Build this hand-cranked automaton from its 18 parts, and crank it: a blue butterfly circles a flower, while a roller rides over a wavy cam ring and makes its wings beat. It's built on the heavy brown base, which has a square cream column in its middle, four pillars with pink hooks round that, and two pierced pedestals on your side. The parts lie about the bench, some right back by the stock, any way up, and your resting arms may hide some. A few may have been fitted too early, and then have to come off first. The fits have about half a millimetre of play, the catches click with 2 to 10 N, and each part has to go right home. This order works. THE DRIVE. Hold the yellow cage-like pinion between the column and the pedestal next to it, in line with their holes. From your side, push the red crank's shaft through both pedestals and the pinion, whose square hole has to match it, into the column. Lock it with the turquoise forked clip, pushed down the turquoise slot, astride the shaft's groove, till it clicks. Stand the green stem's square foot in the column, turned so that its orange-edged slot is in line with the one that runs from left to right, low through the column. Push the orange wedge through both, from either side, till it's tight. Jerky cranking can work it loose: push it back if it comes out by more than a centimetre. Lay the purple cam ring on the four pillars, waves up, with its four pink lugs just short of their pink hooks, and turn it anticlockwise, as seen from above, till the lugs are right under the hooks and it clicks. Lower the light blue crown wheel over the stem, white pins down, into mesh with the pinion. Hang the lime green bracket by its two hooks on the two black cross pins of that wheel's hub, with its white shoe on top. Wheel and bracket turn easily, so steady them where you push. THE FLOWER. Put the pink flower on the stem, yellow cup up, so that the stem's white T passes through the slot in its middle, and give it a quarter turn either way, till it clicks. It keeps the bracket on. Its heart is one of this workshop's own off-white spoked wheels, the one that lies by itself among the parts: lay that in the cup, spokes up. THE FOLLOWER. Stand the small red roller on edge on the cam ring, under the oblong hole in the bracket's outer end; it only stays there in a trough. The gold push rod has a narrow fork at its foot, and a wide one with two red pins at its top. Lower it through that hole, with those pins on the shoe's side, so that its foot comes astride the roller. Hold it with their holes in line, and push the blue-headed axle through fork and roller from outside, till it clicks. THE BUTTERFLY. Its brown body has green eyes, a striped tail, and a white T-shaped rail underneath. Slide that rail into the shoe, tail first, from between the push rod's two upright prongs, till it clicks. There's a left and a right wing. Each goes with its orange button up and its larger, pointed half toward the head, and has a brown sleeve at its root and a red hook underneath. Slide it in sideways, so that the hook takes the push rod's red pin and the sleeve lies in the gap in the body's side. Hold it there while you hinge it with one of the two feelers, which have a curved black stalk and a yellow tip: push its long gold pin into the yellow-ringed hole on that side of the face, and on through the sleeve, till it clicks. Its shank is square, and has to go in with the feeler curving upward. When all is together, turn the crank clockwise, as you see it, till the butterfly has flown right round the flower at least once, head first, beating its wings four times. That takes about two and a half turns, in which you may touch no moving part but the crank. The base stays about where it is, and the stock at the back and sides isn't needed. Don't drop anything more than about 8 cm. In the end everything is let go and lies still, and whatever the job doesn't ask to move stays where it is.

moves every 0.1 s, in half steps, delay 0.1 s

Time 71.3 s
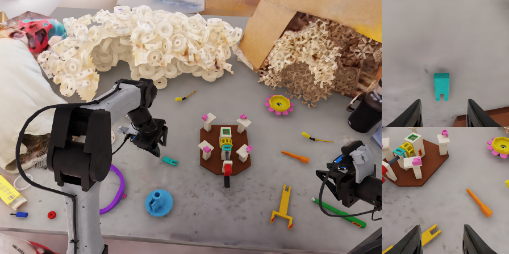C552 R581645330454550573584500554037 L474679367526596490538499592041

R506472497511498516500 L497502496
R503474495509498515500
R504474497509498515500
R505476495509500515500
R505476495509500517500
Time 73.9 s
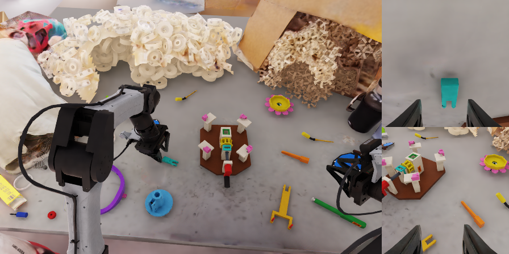C552 R584640330450541576584501554037 L475684364525596488539501592041

L511526506
L511528506
L509530503
L509532503
L509534503
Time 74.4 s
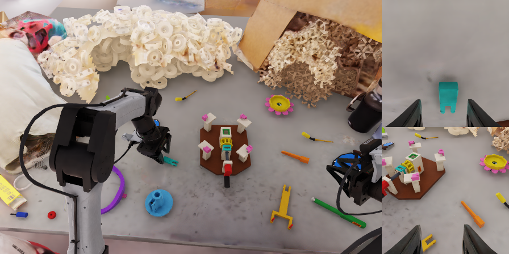C552 R584640330450541576584501554037 L476686364526596489539500592041

L509532503
L507528503
L507526503
L505524503
L505524503
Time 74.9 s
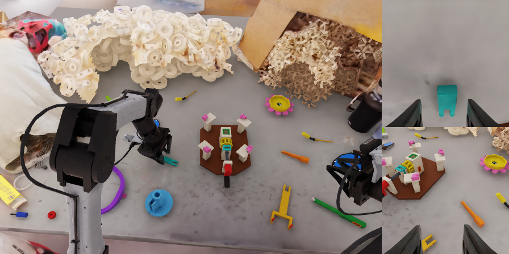C552 R584640330450541576584501554037 L477687365526596490539499592041

L504524501
L504520501
L505510503
L503502504
hold
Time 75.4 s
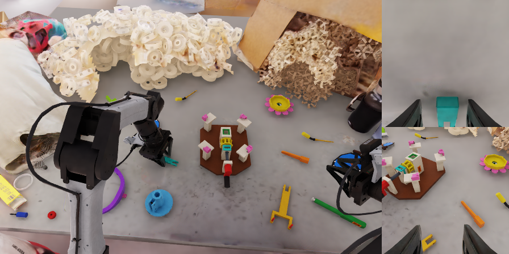C552 R584640330450541576584501554037 L477690365525596489539501592041

hold
L500498500500502500460
L500498500500502500460
L500498500500502500480
L500498500500502500484
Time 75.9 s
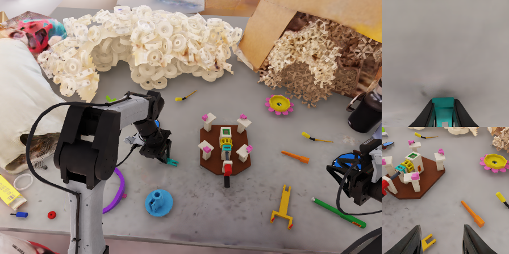C552 R584640330450541576584501554037 L477690365525596489539500592017

L500498500500502500484
L500498500500500500484
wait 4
L500480500
L500462500
L502440502502504502490
L502424500505506503490
L509414503513518508490
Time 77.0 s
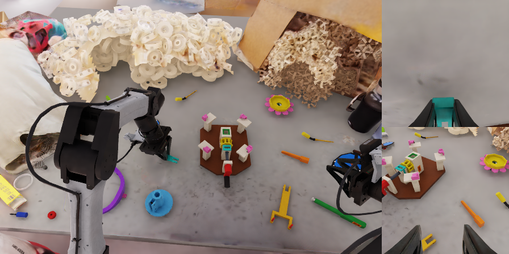C552 R584640330450541576584501554037 L478685366525596489539500592017

L513404508524526512490
L516404511533532515490
L517408515537536516490
L513418518537536518490
L514426522540534520490
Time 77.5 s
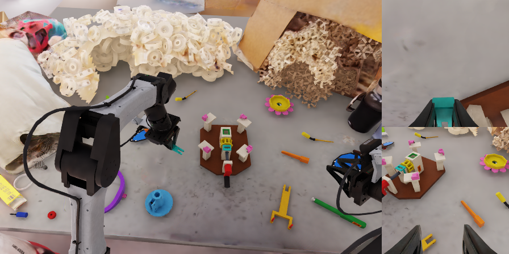C552 R584640330450541576584501554037 L484672369517599499556491582017

L514432524542534519490
L516430526544534519490
L519428531548534518490
L525426540550534518490
L529426542551532516490
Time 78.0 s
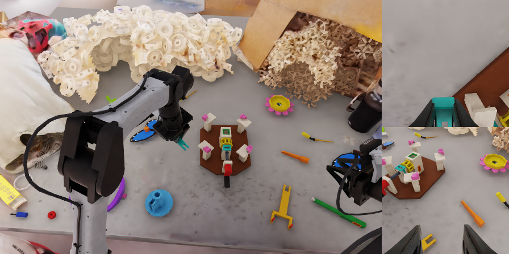C552 R584640330450541576584501554037 L490665370507599514575486565017

L532426545553532515490
L534426545555530515490
L536426547557530515490
L540426546559530514490
L542428544559528514490
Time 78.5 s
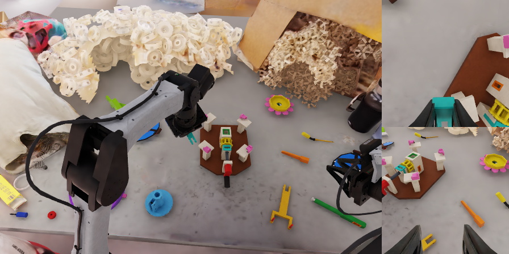C552 R584640330450541576584501554037 L499659374502593536588482543017

L545434539558526517490
L547436537558526517490
L548436534559524514490
L550436532561522514490
L554434530563520512490
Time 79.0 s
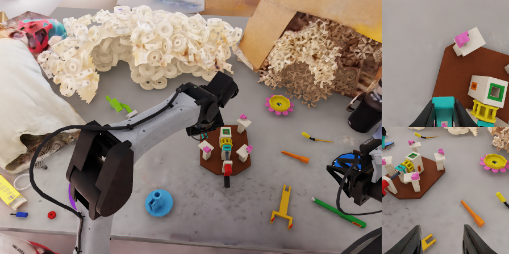C552 R584640330450541576584501554037 L510656376500583556597486520017

L557430527566518509490
L558434519566516509490
L559436512568514507490
L557442503570512505490
L554446493571508502490
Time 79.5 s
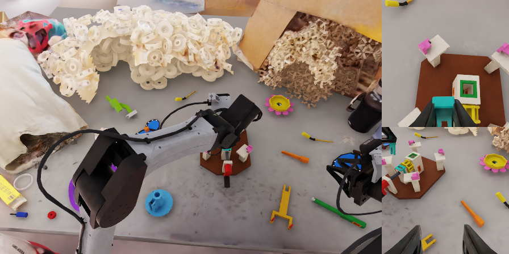C552 R584640330450541576584501554037 L523657374503564577600496500017

L539446493562504498490
L528438499556500493490
L513436508545494488490
L503442508538494487490
L499452506530492487490
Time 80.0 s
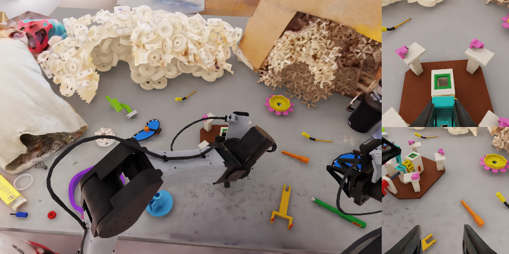C552 R584640330450541576584501554037 L529658369506546589600502493017

L496460503527494489490
L500462498524494488490
L499468494522496488490
L495474495521496490490
L495476495521496490490
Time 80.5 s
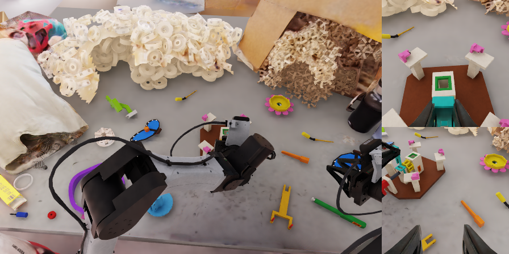C552 R584640330450541576584501554037 L529659367505540592600503493017

L495476497520494488490
L495476497520494488490
L496474501516494489490
L494480503514494489490
L495484505512494490490
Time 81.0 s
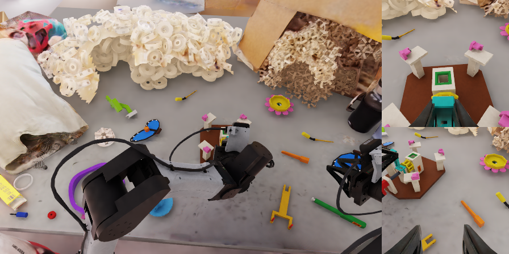C552 R584640330450541576584501554037 L529659366506535593600503493017

L495490505513496492490
L494496503511496492490
L494494503509496494490
L497492505509496494490
L497486505509496492490
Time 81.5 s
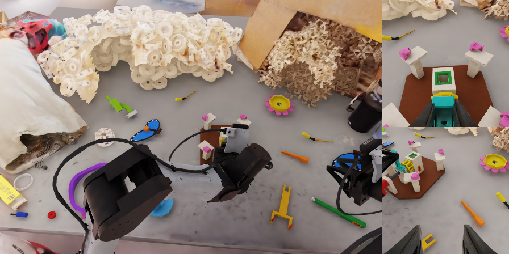C552 R584640330450541576584501554037 L529660366506534594600502493017

L497486505509496492490
L494486503509496492490
L494486503509496494490
L496488503507496495490
L499486504505496495490
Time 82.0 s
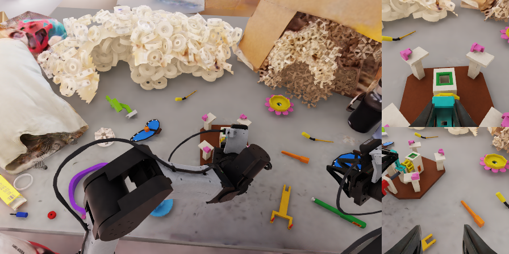C552 R584640330450541576584501554037 L528660366505532595600501494017

L500488502503498495490
L500494502
L502496500
hold
hold
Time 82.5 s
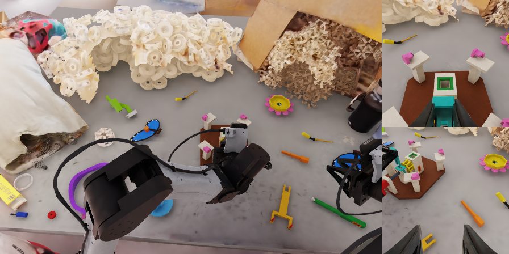C552 R584640330450541576584501554037 L528659366505530595600499495017

hold
L499500504
L497502509500498500490
L497506507
L499510506
L499510504
L499510506
L499510504
L499510504
L499510504
L499510504
L499508504
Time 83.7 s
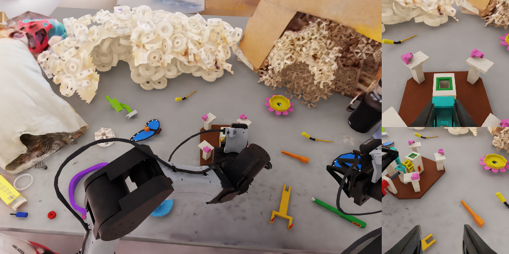C552 R584640330450541576584501554037 L529659367505530595600499495017

L500504502
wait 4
L500500500
L500502500
L500504500
L500506500
L500508500
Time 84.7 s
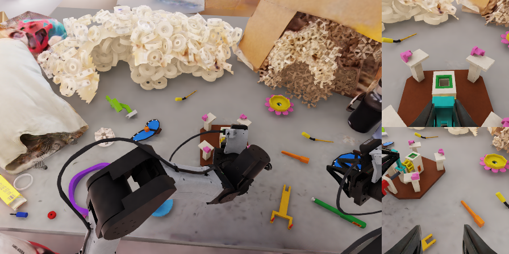C552 R584640330450541576584501554037 L529660367505530595600499495017

L500510498
L498512498498502502490
L497514496
L497518496
L495518497
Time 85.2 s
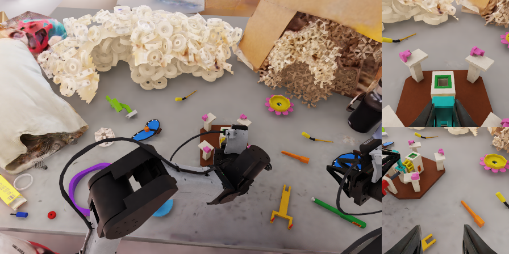C552 R584640330450541576584501554037 L529660367505529595600499495017

L495518495497502505490
L495518495495502505490
L495518495495502507490
L495518495495502507490
L495518495495502507490
L495518495495502505490
L495518495495502505490
L495518495495502507490
L495516495495502507490
L495516495495502507490
L495516495495502505490
L495514497497502505490
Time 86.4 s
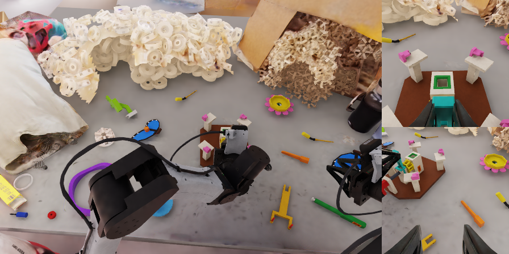C552 R584640330450541576584501554037 L529660367505529596600498495017

L495512497497502505490
L498508498495502505490
L498504498495502507490
L498502498495502507490
L500498500495502507490
L500496500495502507490
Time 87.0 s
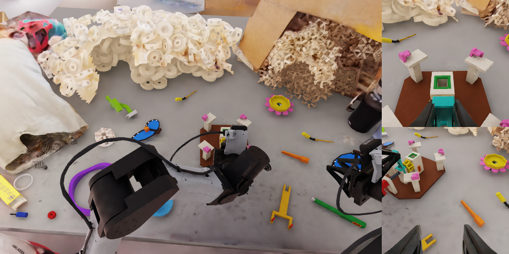C552 R584640330450541576584501554037 L529660367505529596600497495017

L500492500495502507490
L500488500497502505490
L500484500
L500480500
L498480500
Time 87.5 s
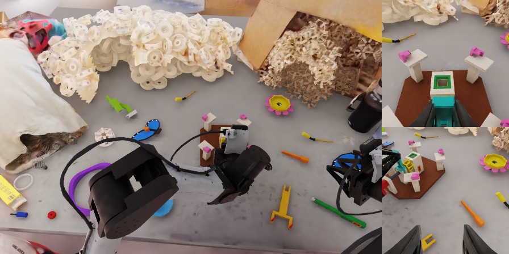C552 R584640330450541576584501554037 L529661367505529595600499495017

L498478498
L498480498
L500482500
L500482500
L500482500
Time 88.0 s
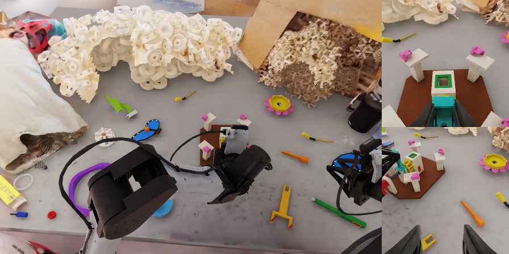C552 R584640330450541576584501554037 L529661367505530595600500495017

L500482500
L500482500
L500482500
L500482500
L502478502
L502478502
L502478502
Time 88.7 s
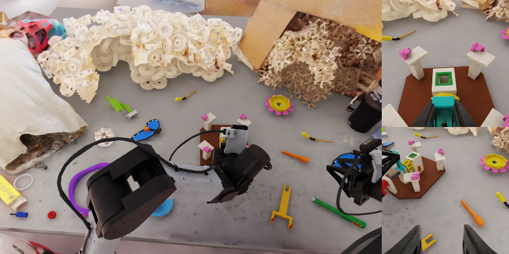C552 R584640330450541576584501554037 L529661367505533594600501494017

L500480502
L500482502
L498482502
L501486504503498495490
L503488504505498493490
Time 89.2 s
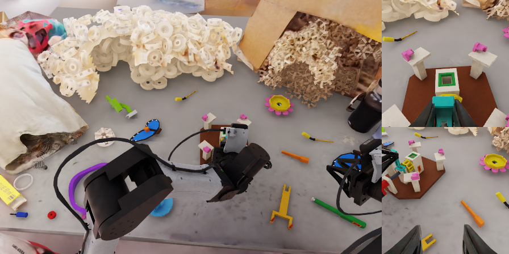C552 R584640330450541576584501554037 L528660367504533594600503494017

L507490503503498493490
L507492503503498493490
L507492505503498493490
L505494503503500493490
L505496503
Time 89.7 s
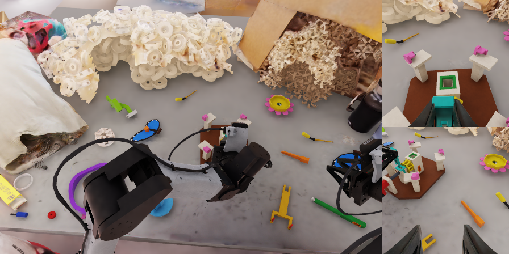C552 R584640330450541576584501554037 L528659367504532595600502495017

hold
L502504500
L502506498
L500506498
L500508498
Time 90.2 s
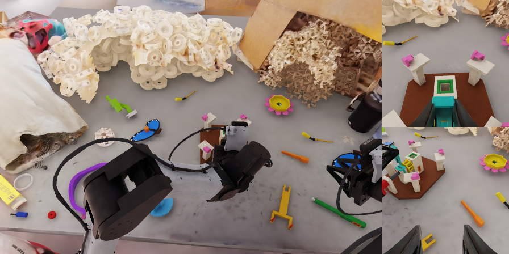C552 R584640330450541576584501554037 L529658367505530595600500495017

L498508500
L500508498
L500510498
L500512498
L498512498
L498514498
L498516498
L498516498
L498518498
L498520498
